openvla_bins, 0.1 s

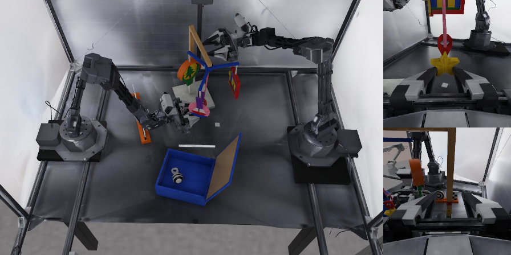R 62 -314 1367, -95 24 -19, -30 -81 51, 50. L 35 -64 1361, 96 -21 21, 29 78 -55, 31. Camera 1206, 0 -57 -82

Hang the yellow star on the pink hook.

128 128 128 128 128 128 226 127 129 129 128 128 128 0
